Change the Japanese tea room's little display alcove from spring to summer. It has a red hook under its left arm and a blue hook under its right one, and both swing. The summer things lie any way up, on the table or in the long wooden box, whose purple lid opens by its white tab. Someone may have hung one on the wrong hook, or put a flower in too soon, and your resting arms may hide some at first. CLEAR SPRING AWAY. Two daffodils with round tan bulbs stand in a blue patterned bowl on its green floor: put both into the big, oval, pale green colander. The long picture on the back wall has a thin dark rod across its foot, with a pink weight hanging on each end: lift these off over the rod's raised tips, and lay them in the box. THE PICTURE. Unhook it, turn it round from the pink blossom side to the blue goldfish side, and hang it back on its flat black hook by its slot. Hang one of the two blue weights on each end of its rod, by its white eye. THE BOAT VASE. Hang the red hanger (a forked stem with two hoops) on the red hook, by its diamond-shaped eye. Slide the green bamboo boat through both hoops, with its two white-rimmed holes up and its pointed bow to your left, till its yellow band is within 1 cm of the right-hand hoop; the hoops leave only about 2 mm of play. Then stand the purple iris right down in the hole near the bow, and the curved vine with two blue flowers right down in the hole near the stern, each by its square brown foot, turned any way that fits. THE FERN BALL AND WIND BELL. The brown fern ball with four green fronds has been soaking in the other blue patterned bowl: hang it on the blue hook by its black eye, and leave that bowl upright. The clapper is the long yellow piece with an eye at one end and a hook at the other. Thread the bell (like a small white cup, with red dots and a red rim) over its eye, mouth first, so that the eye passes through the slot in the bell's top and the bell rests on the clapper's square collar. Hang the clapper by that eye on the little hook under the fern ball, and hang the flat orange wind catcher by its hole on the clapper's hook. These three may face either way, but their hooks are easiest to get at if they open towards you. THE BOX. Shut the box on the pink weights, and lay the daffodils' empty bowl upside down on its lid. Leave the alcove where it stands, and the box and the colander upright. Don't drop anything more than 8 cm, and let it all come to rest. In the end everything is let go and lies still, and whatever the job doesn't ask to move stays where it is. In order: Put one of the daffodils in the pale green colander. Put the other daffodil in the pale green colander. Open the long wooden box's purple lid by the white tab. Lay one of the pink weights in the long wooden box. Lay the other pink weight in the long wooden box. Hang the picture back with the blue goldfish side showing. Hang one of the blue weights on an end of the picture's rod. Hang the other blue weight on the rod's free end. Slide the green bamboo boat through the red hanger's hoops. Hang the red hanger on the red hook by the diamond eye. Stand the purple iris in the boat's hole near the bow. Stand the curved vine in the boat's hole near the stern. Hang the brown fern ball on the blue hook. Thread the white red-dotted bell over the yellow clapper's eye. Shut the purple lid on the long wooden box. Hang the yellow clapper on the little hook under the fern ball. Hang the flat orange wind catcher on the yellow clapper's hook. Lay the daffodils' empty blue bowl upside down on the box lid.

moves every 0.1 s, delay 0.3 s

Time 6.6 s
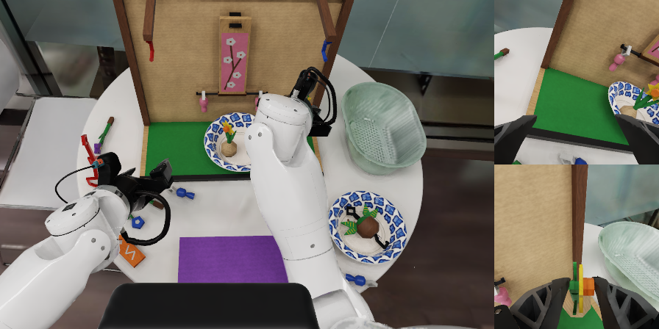C557 R543660393543549576588496453019e540663280 L457682367517547587591458506071e399652246

R535486490505497497490
R520491494503498499490e532499492
R521493494503499500490e534497492
R528492492503498500490
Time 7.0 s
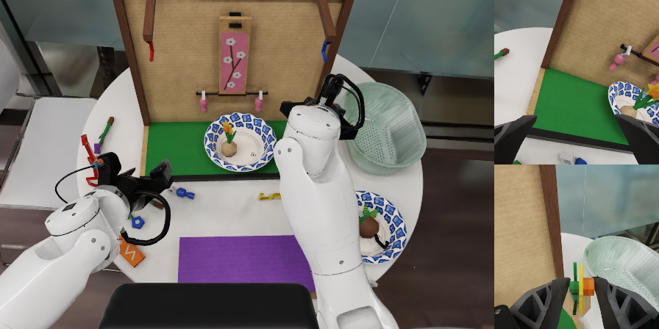C557 R553656390541543581590496456019e551664275 L457682367517547587591458506071e399652246

R536491489503498500490
R522494493
R523499495500500501490e528492493
R528503495498499504490e533489491
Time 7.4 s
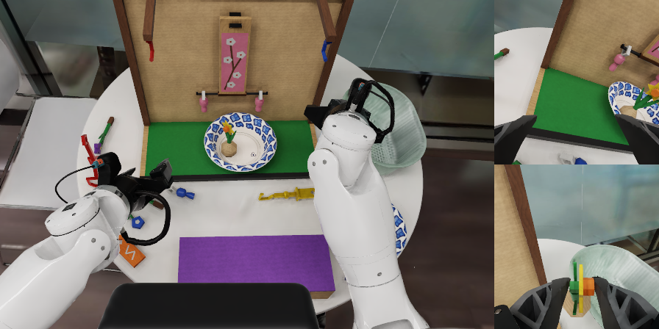C557 R564653388538540583591499459019e564663271 L457682367517547587591458506071e399652246

R540501493498501502490
R522500496
R519509500496501503490e518490500
R523519504492501506490e521487505
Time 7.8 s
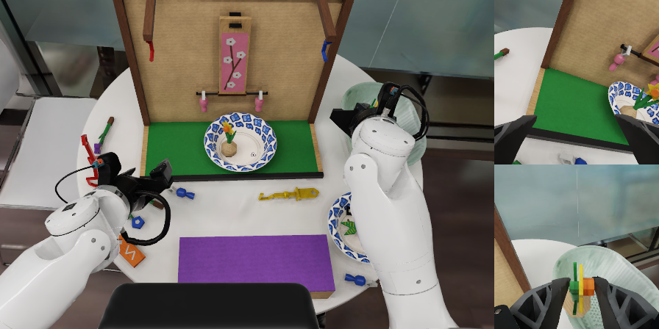C557 R575654386536543583591502460019e575660268 L457682367517547587591458506071e399652246

R534521505491504504490
R527525508490504504490
R522528511489504504490e512487518
R519528512489503505490e515483519
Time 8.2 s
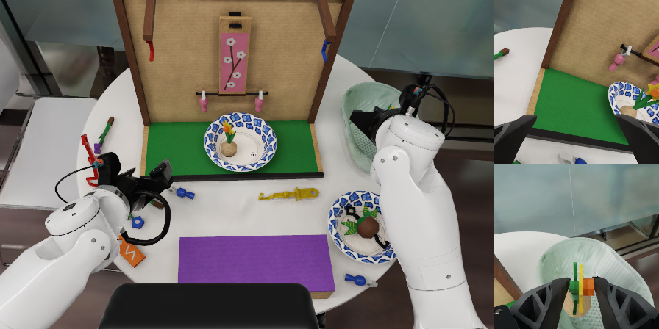C557 R584660387534552578591504458019e581656269 L457682367517547587591458506071e399652246

R518528510490503502490
R512528509492503502490
R507525508493502502490e509488512
R506519506495501501490e513485510
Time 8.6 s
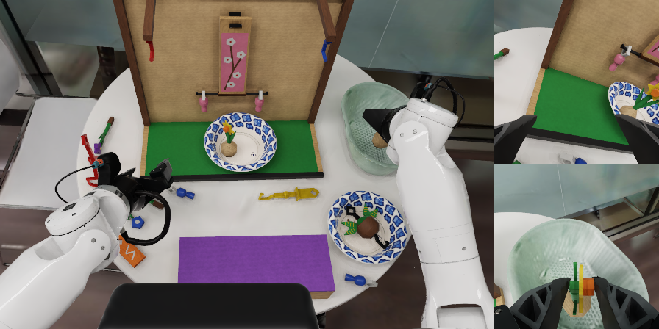C557 R591671391534565567588502453019e585652275 L457682367517547587591458506071e399652246

R507514502497501499490
R502514501
R501512501
R501510500e510493498
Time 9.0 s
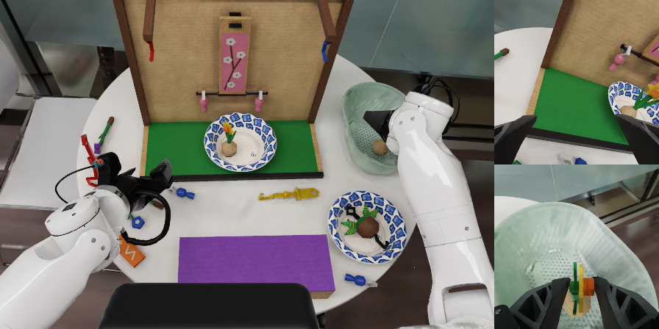C557 R593679393534571562588500452019e587648279 L457682367517547587591458506071e399652246

R500509499e511491498
R502507499
R500507500
R502507500
